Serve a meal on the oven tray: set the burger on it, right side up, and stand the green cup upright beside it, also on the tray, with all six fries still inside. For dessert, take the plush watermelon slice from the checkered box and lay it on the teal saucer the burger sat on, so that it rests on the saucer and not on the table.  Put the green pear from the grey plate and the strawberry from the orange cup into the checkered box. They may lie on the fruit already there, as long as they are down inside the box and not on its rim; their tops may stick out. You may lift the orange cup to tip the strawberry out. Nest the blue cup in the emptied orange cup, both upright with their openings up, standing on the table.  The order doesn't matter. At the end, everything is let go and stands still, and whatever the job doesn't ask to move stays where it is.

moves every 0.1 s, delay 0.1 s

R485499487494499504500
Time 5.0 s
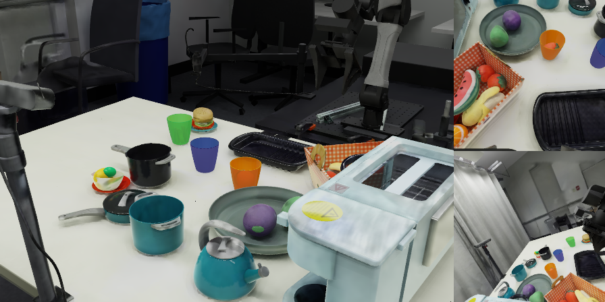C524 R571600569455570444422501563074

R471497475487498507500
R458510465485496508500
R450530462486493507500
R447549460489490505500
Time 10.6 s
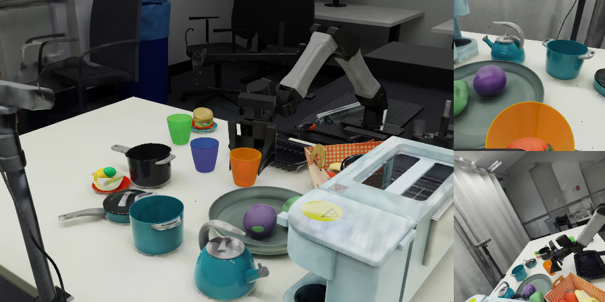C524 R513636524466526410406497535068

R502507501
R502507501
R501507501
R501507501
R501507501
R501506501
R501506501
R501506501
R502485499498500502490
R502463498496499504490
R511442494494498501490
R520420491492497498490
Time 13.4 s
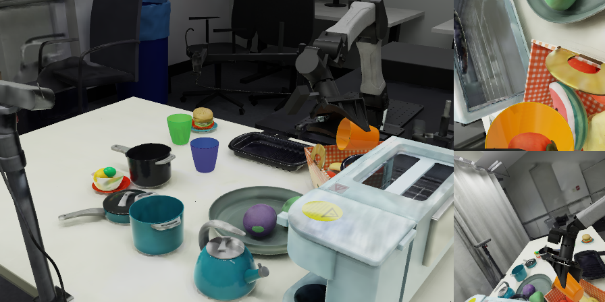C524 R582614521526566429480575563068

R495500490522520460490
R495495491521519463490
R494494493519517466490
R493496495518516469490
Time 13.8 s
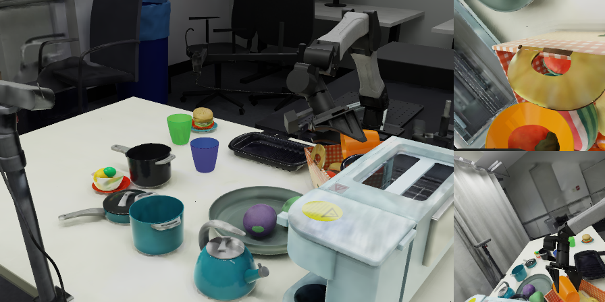C524 R582616516537569438515561578068

R494498497516514473490
R494498498514513476490
R494498498512511479490
R493497498510510481490
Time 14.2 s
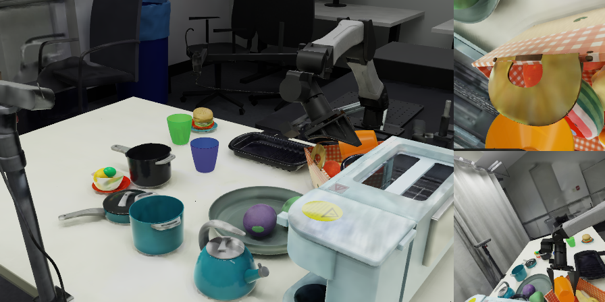C524 R580616514544570444537543582068

R493498497509509484490
R493499498508508485490
R494499499505506488490
R495499500503504491490
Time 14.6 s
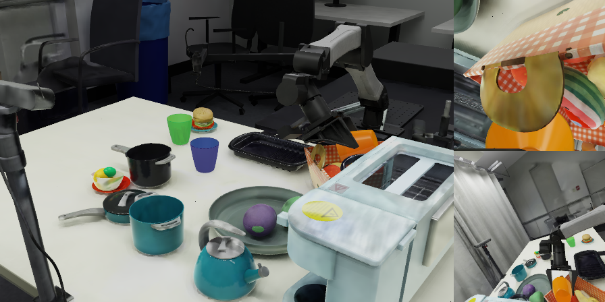C524 R579615513547570446547532583068

R495499501502503493490
R494498500501502494490
R493499499500502495490
R494500500500502496490
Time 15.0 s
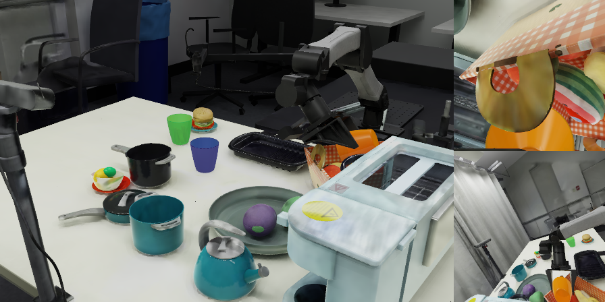C524 R579615513549569447549528582068

R498500501500501497490
R500500500
hold
hold
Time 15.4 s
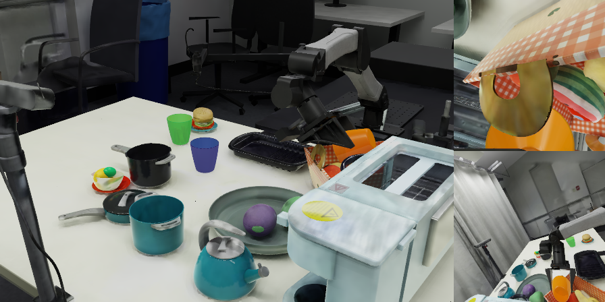C524 R578615513550568446551527581068

hold
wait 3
R504492502495497506490
R507484504491495511490
R510484507485491518490
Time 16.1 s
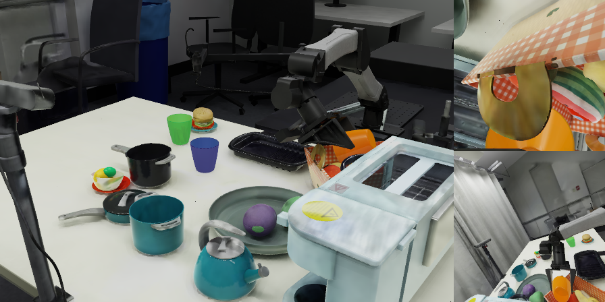C524 R578616513551567447551526582068

R510477508479487526490
R509473507473484533490
R507474505470482538490
R507480505470481541490
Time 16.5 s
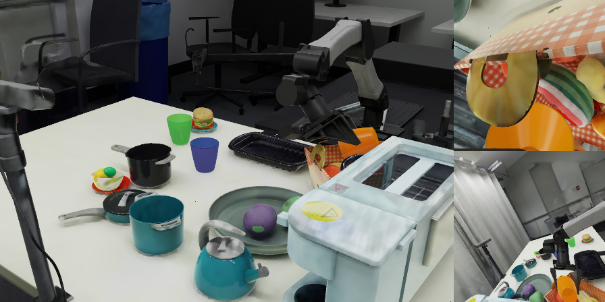C524 R582615518548567443539542582068

R505485505471481543490
R500486505470482546490
R495483504469483549490
R478475505471487553490
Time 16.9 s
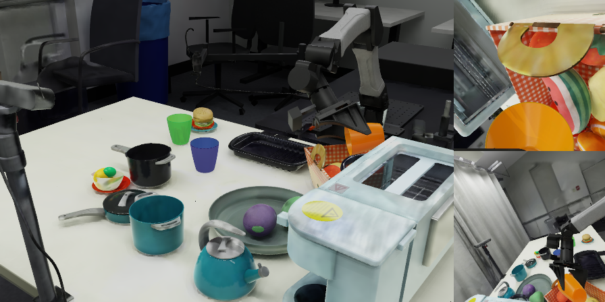C524 R585614522539566436508568573068

R463468506472491555490
R445461509477498557490
R433458514481504556490
R415462517485511558490
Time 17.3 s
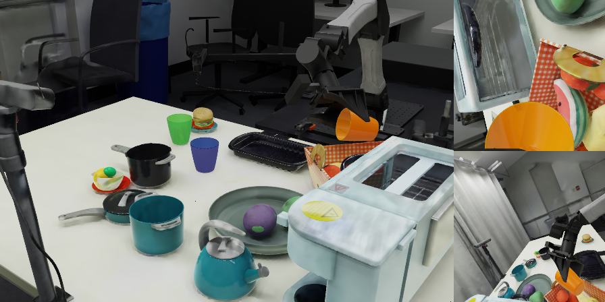C524 R579608524519562424468577555068

R407467518488514559490
R403487517494516557490
R400503516499517556490
R400511518502519554490
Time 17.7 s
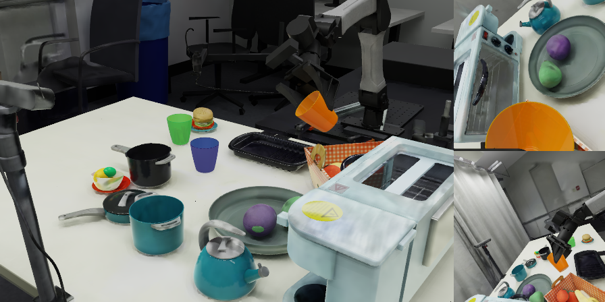C524 R555604529483554418440560553068

R399512520503520553490
R400517522504521550490
R402524525505522548490
R416532526505521541490
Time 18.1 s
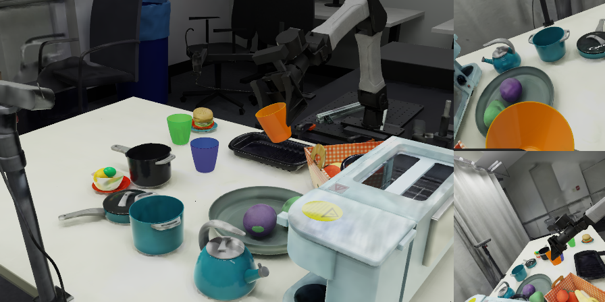C524 R529613534450543424429529564068

R428535525504519536490
R449532521503515527490
R464528517502512521490
R479522514502508514490
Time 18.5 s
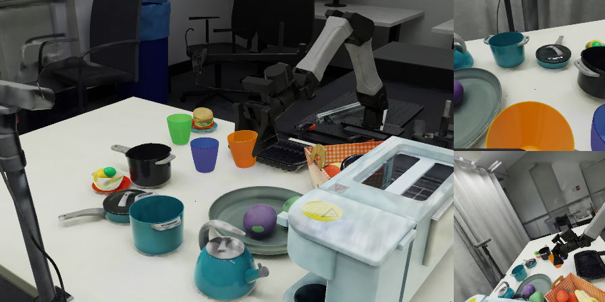C524 R512633539432535435433507574068

R487519511502506510490
R491515511501505507490
R492513511501505506490
R493507511501505505490
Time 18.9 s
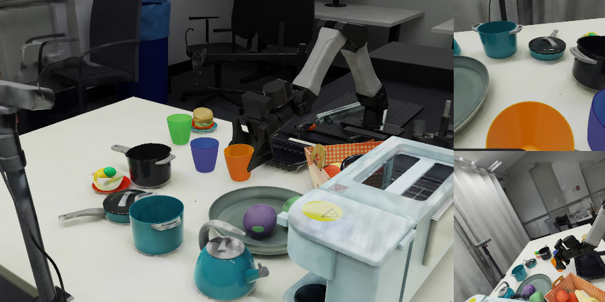C524 R510642540430533437434503575068

R493500510501505505490
R494500511501505504490
R494501511501505504490
R494501511501505504490
R494501511501505504490
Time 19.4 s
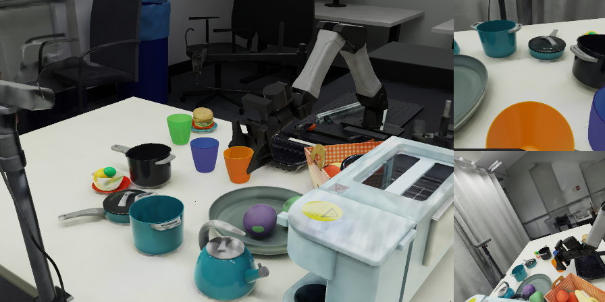C524 R509643540429532437434502575068

R494492509500504505514
R495483506499503505506
R502481508499502504506
R510480511499501503500
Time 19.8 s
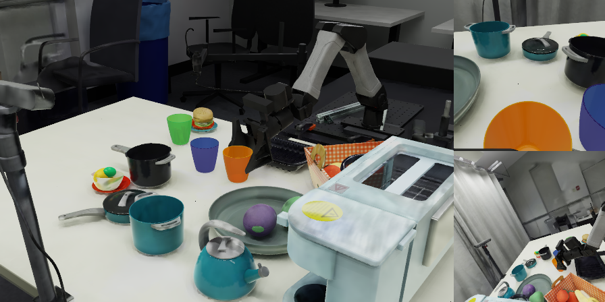C524 R508643543426531440437500577073

R519482516499500502500
R522478518499500502500
R513471510497500504500
R504468502496500505500
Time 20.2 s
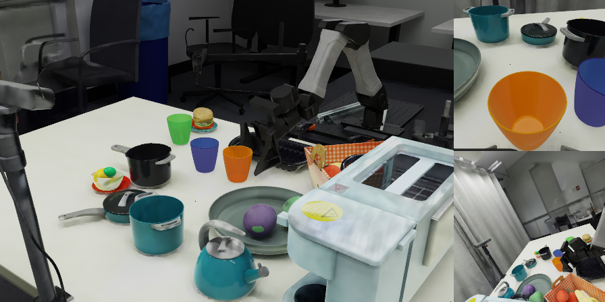C524 R515647549427536442437499578073

R497469498496500506500
R498472498496500505500
R498473498496500505500
R498474498496500504500
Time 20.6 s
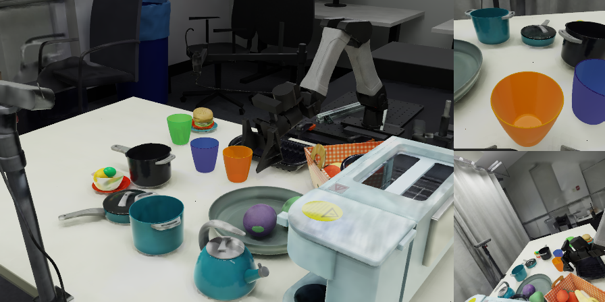C524 R516646549427535441437499578073

R498476498497500504500
R499484498498500503500
R500495499
R501503500
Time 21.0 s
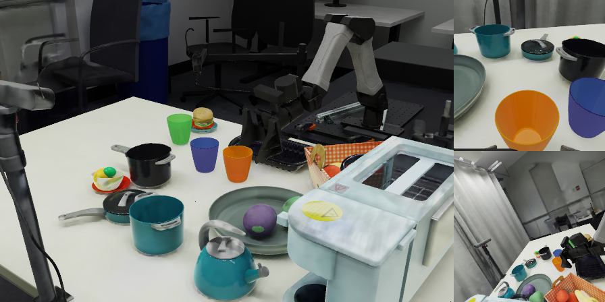C524 R515638549425529440437499578073

R501505500
R501505500
R501505500
R501505500
R501505500
R501505500
R501504500
R501504500
R501504500
R510488509499500500500
R519471517498500501500
R517459526499501499500
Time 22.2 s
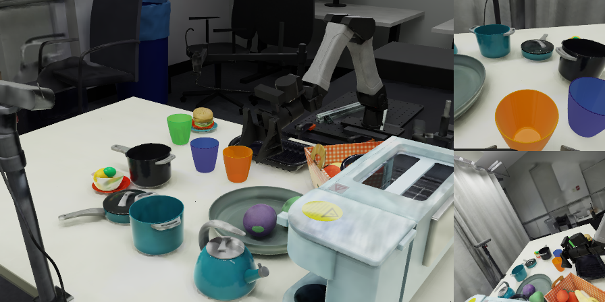C524 R517639550426531441437499578073

R508446528500503497500
R491462528504504490491
R484489529509505480491
R472500525510505475483
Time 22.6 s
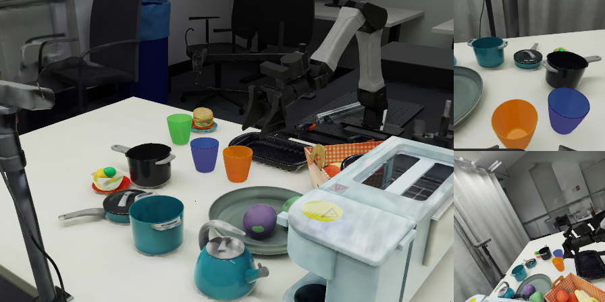C524 R517624559423531444441499581064

R470503523510504472491
R469507519508503471480
R473513518507503469493
R479517517505502470482
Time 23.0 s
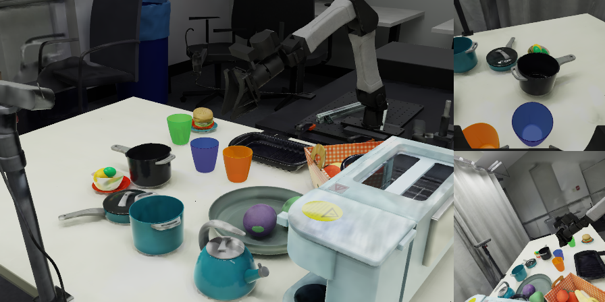C524 R500616566424546454449501586038

R483517516504502471500
R490517513503502474493
R495515511502501477506
R506516506500500482500
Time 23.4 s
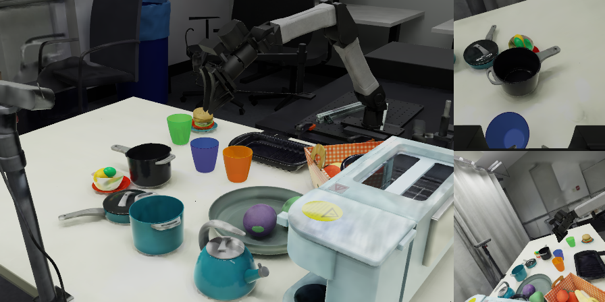C524 R488615571430560461454505589029

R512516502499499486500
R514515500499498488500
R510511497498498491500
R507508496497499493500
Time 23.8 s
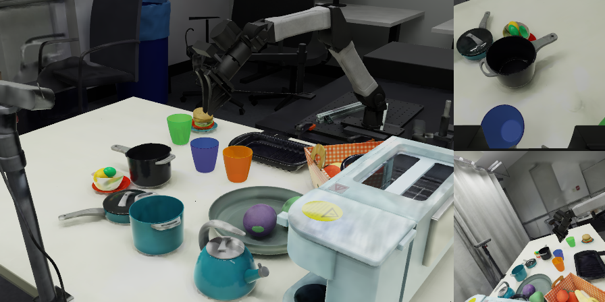C524 R489617573436567463455507589028

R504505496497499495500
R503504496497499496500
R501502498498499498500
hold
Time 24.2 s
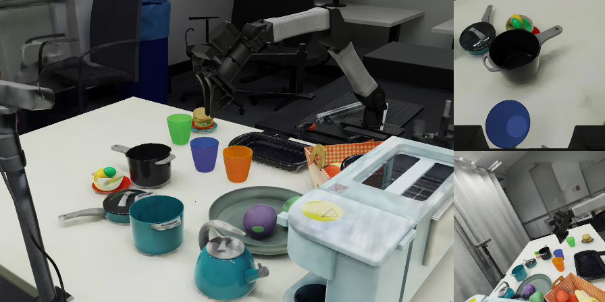C524 R490618572439569461455511589028

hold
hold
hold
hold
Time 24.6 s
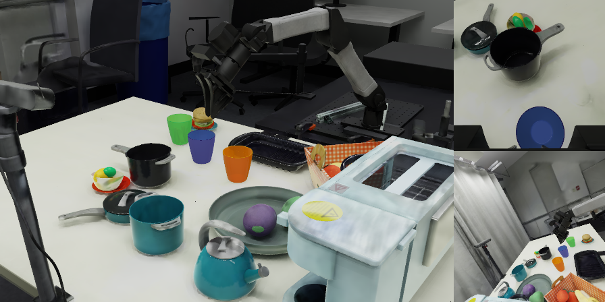C524 R490619572440569460455512588028

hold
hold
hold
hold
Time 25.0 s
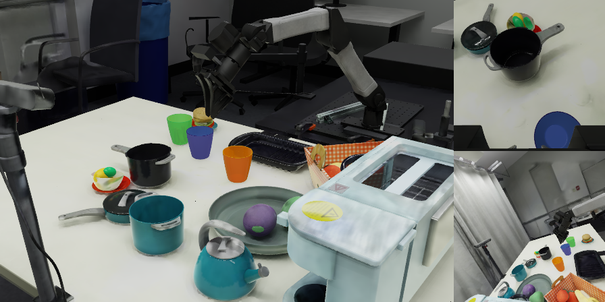C524 R490619572440569460455512588028

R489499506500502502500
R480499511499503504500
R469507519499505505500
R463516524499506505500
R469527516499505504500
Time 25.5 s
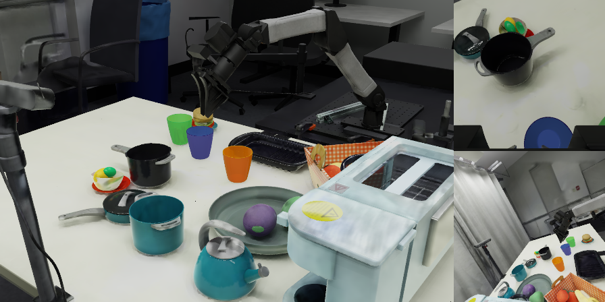C524 R485620576438568462458512590028

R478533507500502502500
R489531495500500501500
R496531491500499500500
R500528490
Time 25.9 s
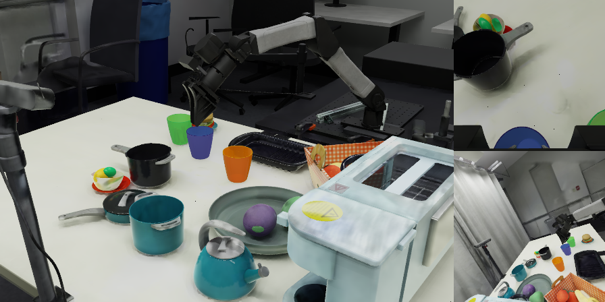C524 R479628581436569465462512592028

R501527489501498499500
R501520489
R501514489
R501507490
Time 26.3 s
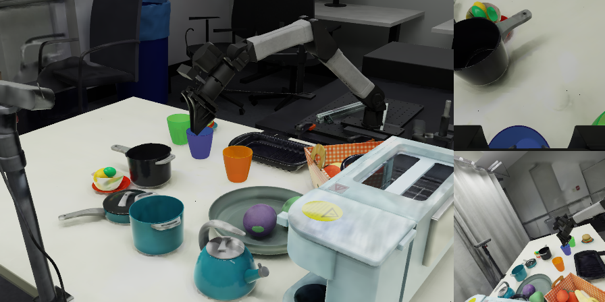C524 R479635580438570465462512592028

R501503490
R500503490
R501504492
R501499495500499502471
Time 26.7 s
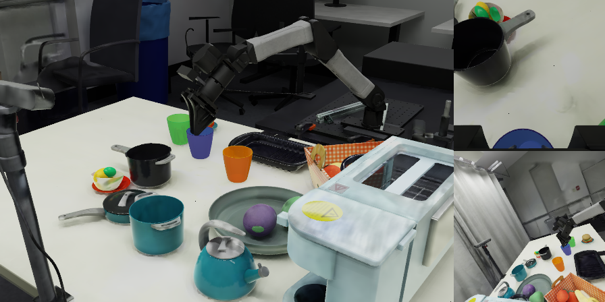C524 R479635579438569464461512591028

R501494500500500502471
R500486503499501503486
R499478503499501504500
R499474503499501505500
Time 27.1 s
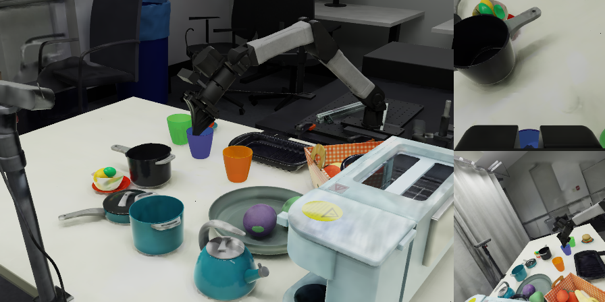C524 R479636577438569464460512591000

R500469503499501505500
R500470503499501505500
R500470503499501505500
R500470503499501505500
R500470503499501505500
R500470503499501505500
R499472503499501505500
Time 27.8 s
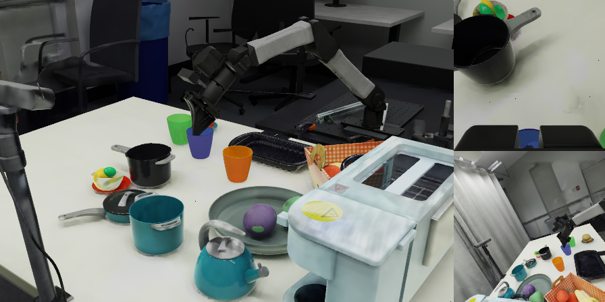C524 R479635577437569463460512591000

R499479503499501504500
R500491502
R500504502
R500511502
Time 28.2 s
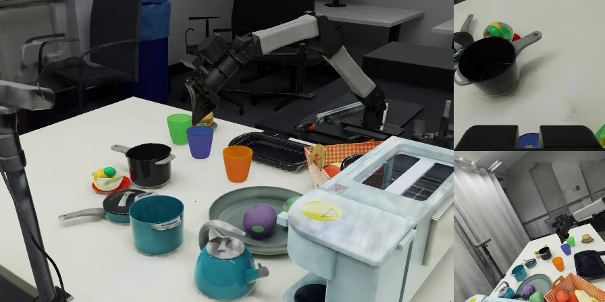C524 R479626577434564462459512591000

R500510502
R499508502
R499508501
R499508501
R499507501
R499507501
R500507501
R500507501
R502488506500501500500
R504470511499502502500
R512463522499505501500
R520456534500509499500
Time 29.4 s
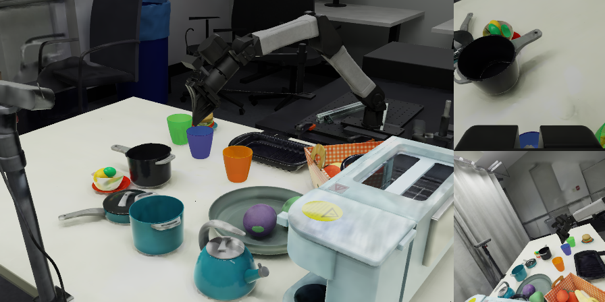C524 R479627577434565462460512591000

R527460544500513497514
R527467548501515496508
R525480540501513496526
R522491531502511495515
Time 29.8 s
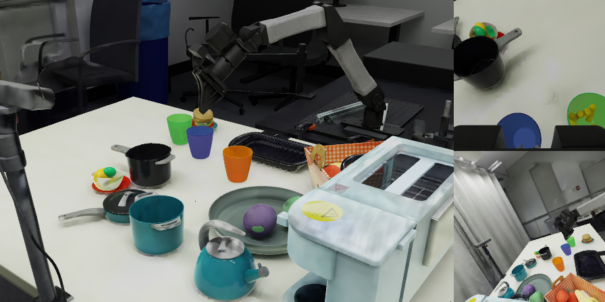C524 R484620588432567470470512595013

R517495520501507496514
R513490512501504497500
R510483508
R507479507
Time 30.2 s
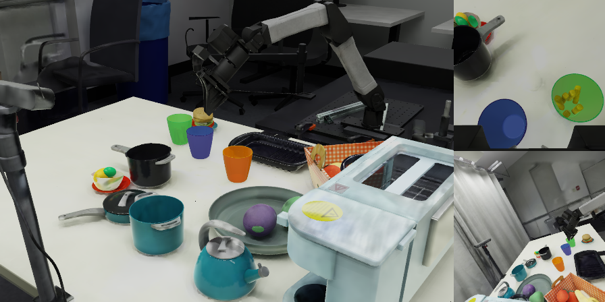C524 R488624593434571475476512596028

R507479507
R506478507
R505479506
R503482504499501502500
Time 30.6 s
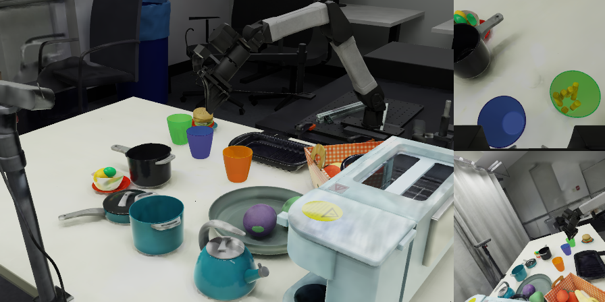C524 R489622594434572476477512597028

R500489502
R499498500
R499503499
R498502499
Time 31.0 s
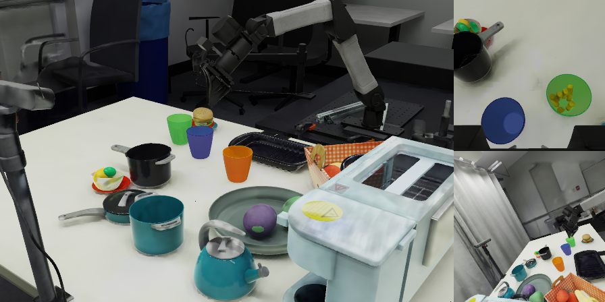C524 R490618595433570476478512597028

R498502499
R498501499
R498502499
R498502499
R498503499
R499504499
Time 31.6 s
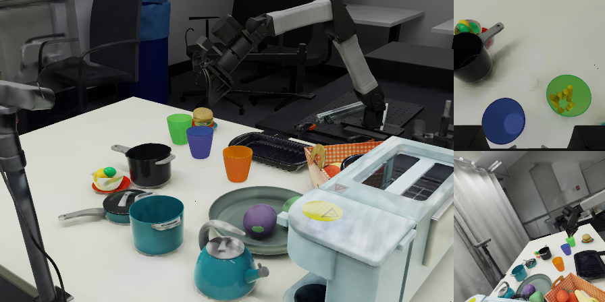C524 R490617595433570476478512597028

R499504499
R499504499
R492508494500499501500
R484512489500497502500
R473520481499495503500
R464526474499492505500
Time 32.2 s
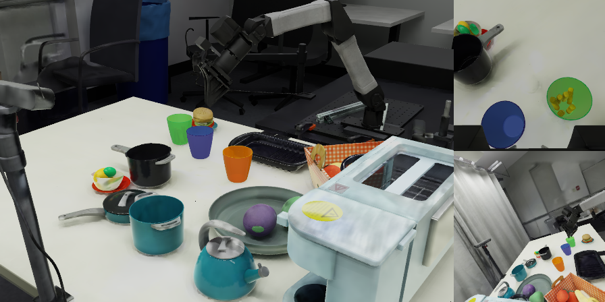C524 R487619594433570476478512597028

R470530475499492504500
R478531477499492503500
R490527481500493502500
R494522482500494502500
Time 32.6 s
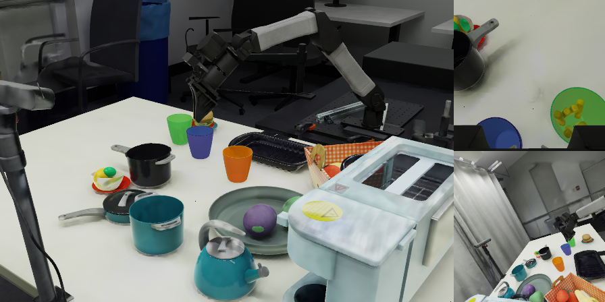C524 R480630592434571475476512596028

R496516483499494502500
R498517483499495502500
R499517484500495501500
R501516485500495500500
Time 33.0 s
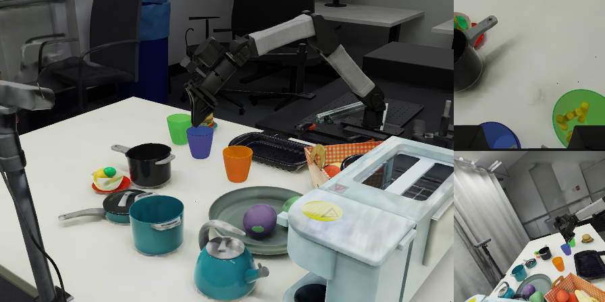C524 R478632591433570475476512596028

R503516486500495500500
R503514486500495500500
R503512487500495500500
R503513487500495500500
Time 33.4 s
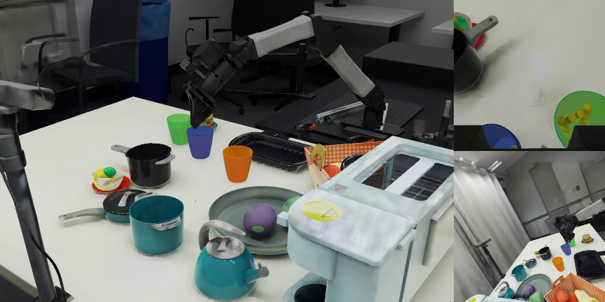C524 R477633590433569474475512596028

R504507489500495500472
R503500492500497501472
R502491497499498502485
R501485500499499503500
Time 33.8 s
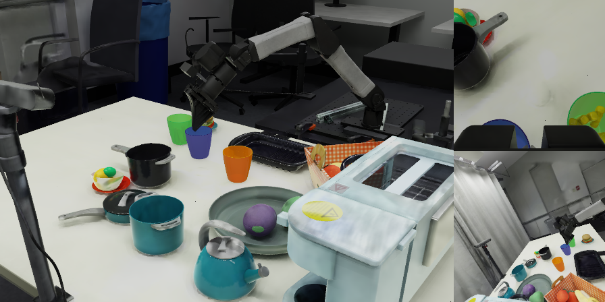C524 R478634587433569472472512595002

R501482501499500503500
R502478502499500504500
R502478502499500504498
R502479502499500503498
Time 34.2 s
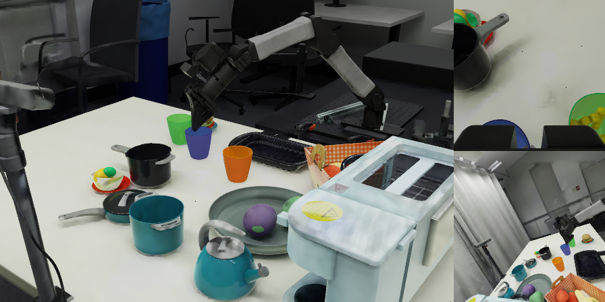C524 R478635587433568471471512595002

R502479502499500503498
R502479502499500503498
R502478502499500503498
R502478502499500503498
R502479502
R501480502
